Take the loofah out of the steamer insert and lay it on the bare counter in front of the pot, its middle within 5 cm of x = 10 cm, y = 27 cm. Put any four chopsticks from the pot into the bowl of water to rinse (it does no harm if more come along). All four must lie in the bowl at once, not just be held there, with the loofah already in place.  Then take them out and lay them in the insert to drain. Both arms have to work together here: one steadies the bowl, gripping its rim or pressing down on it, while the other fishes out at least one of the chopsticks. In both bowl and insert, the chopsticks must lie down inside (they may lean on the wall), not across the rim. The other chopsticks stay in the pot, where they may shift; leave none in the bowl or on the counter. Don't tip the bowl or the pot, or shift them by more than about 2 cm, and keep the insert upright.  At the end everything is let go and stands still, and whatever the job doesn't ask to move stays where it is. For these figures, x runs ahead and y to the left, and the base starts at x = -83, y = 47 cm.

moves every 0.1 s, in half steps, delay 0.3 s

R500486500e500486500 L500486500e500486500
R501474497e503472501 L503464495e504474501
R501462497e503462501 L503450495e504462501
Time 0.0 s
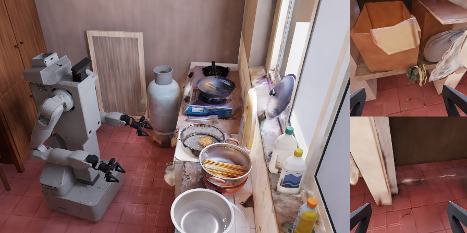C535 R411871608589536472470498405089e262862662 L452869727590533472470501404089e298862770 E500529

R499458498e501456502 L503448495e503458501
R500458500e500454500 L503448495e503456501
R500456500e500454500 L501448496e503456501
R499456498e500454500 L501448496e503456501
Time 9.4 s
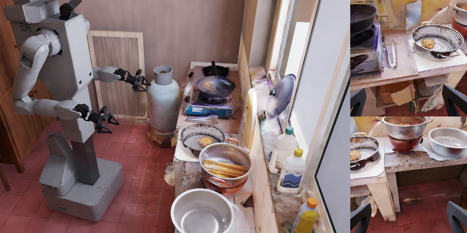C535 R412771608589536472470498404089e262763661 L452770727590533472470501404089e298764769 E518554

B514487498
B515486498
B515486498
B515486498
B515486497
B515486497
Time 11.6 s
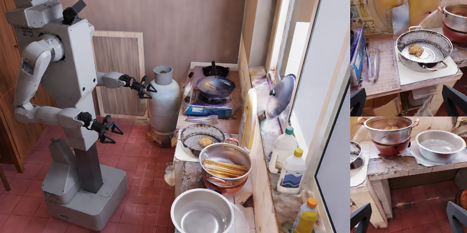C535 R421771584588536469468498405089e273763641 L464770702589533470468501405089e312764748 E518554

B515486497
B515486497
B515486497
B515486497
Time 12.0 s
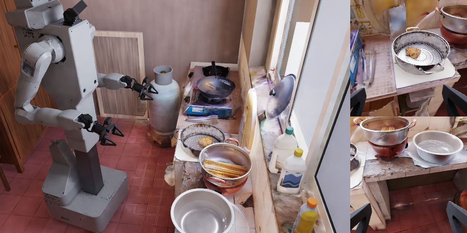C535 R423771579588536469467498405089e275763637 L466770696589533470467501405089e314764744 E518554

B515486497
B515486497
L500496500 B515486497
B516486498
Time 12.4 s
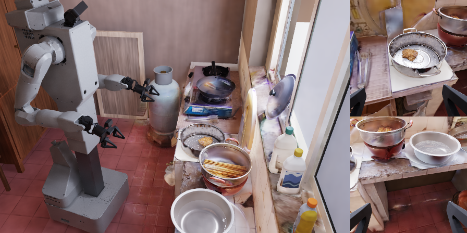C535 R424771574588536468467498406089e277763633 L469770691589533469467501406089e317764740 E518554

B516486498
B516486497
B515486497
B515486497
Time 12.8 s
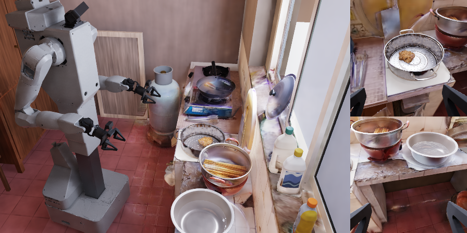C535 R426771569588536468466498406089e279763629 L471770686589533469466501406089e319764735 E518554

B515487497
B515487497
B515486497
B515486498
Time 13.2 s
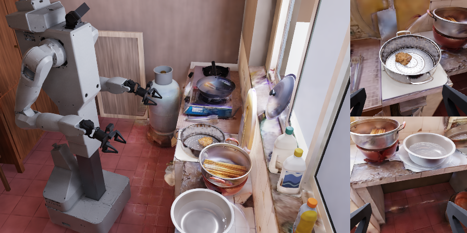C535 R428771564588536467466498406089e281763625 L473770680589533468466501406089e322764731 E518554

B515486498
B515486497
B515486497
B515486497
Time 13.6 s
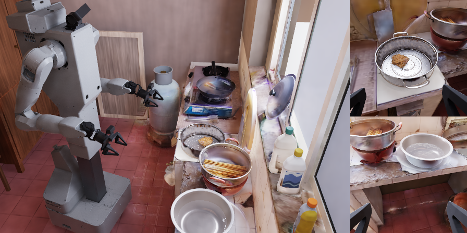C535 R429771559587536467465498406089e283763621 L476770675589533468465501406089e325764727 E518554

B516486497
B516486497
B516486497
B515486498
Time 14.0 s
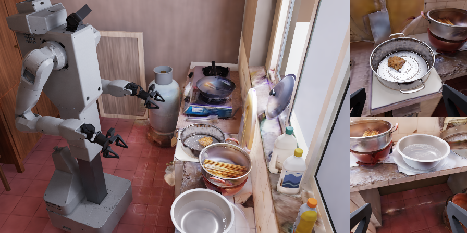C535 R431771554587536466465498406089e285763617 L478770670588533467465501406089e327764722 E518554

B515486498
B515486497
B515486497
B515486497
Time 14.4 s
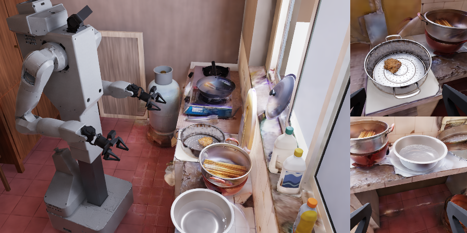C535 R432771549587536466464498407089e287763612 L480770665588533467464501407089e330764718 E518554

B515486497
B515486497
B515486497
B515486497
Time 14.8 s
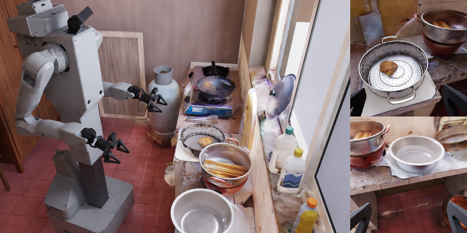C535 R434771543587536465464498407089e289763608 L482770659588533466464501407089e332764713 E518554

B516486498
B516486498
B516486497
B515486497
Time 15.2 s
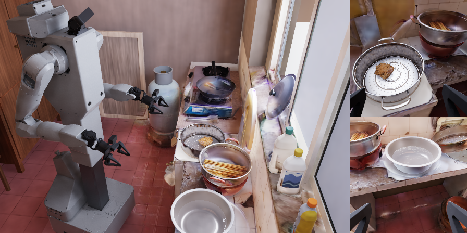C535 R435771538587536465463498407089e290763604 L485770654588533465463501407089e335764709 E518554

B515486497
B515487497
B515487497
B515487497
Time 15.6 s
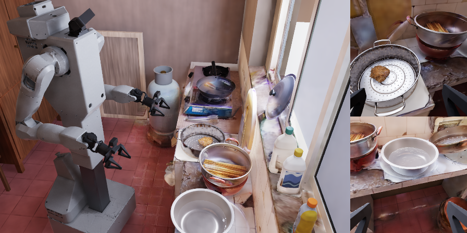C535 R437771533586536464462498407089e292763600 L487770648587533465462501407089e337764704 E518554

B515486498
B515486498
B515486497
B516486497
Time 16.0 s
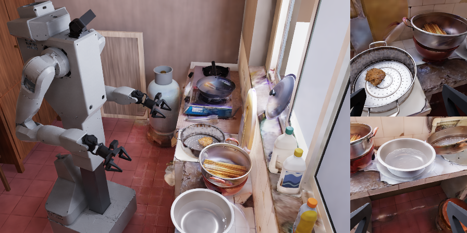C535 R438771528586536464462498408089e294763595 L489770643587533464462501408089e340764700 E518554

B516486497
B516486497
B515486497
B515486497
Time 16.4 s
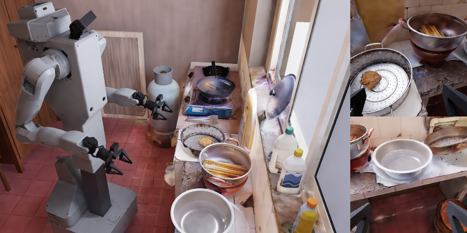C535 R440771523586536463461498408089e296763591 L491770638587533464461501408089e342764695 E518554

B515486498
B515486498
B515486497
B515486497
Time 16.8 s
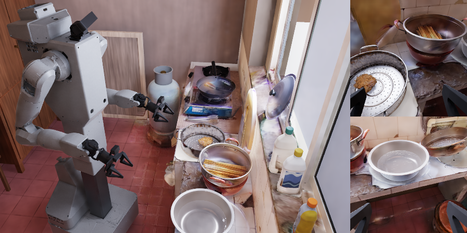C535 R441771518586536463461498408089e298763587 L493770632587533463461501408089e345764691 E518554

B515486497
B516486497
B516486497
B516486497
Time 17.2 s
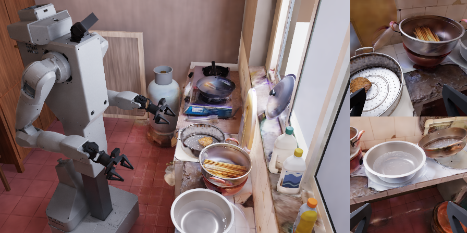C535 R442771513586536462460498408089e300763583 L495770627587533463460501408089e347764686 E518554

B515486497
B515486498
B515486498
B515487497
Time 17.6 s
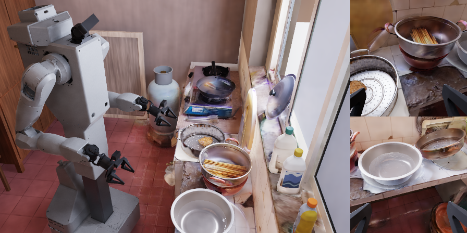C535 R444771508585536462460498408089e301763578 L497770621586533462460501408089e349764681 E518554

B515487497
B515486497
B515486497
B516486497
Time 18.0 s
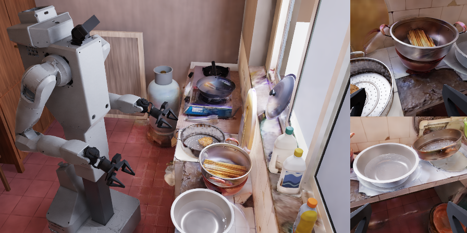C535 R445771503585536461459498409089e303763574 L499770616586533462459501409089e351764677 E518554

B516486498
B516486497
B515486497
B515486497
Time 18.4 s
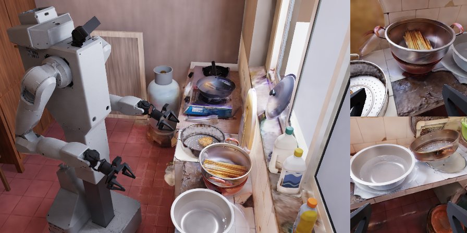C535 R446771497585536461459498409089e305763570 L501770611586533461459501409089e354764672 E518554

B515486497
B515486497
B516486498
B516486498
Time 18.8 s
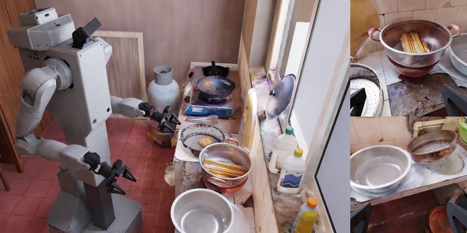C535 R448771492585536460458498409089e306763565 L503770605586533461458501409089e356764668 E518554

B516487497
B515487497
B515487497
B515486497
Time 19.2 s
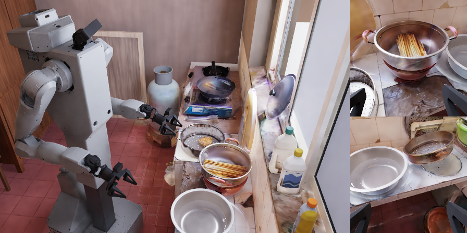C535 R449771487584536460458498409089e308763561 L505770600586533460458501409089e358764663 E518554

B515486497
B515486497
B515486498
B515486498
